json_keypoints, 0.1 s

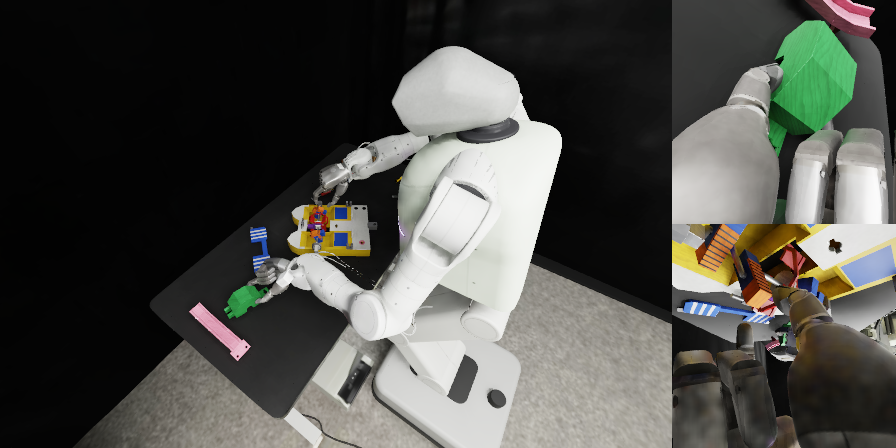R 481 -43 113, 16 40 -90, -79 -50 -36, 34, tips -48 -74 198, -45 -118 199, -24 -79 96, -4 -83 91, 16 -88 80. L 480 379 37, 32 91 -25, 94 -33 -1, 50, tips -49 66 199, -49 127 200, -25 76 100, -5 79 94, 14 82 85. Camera -22 656 935, 36 -57 -74, -84 -54 0
{"right": {"points": [462.5, -91.3, 221.1, 502.8, -29.8, 122.4, 459.9, -56.9, 103.0], "thumb": [-47.6, -74.3, 198.0], "index": [-45.3, -117.9, 198.7], "middle": [-23.9, -78.6, 96.1], "ring": [-4.3, -82.7, 90.5], "little": [16.4, -88.1, 79.7]}, "left": {"points": [441.8, 269.1, 66.3, 513.5, 367.2, 36.5, 447.0, 390.6, 36.9], "thumb": [-48.9, 65.6, 199.5], "index": [-48.7, 127.4, 199.7], "middle": [-24.9, 76.5, 99.5], "ring": [-4.7, 78.7, 94.2], "little": [14.1, 82.5, 84.6]}}

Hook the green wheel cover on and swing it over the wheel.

{"right": {"points": [462.4, -91.3, 220.9, 503.7, -29.1, 122.7, 458.8, -57.5, 102.3], "thumb": [-47.2, -75.2, 197.7], "index": [-45.1, -117.3, 198.6], "ring": [-4.3, -82.5, 90.7], "little": [16.3, -88.2, 79.6]}, "left": {"points": [442.2, 269.4, 66.5, 506.1, 370.4, 36.9, 454.2, 388.4, 37.1], "ring": [-4.8, 78.7, 94.1]}}
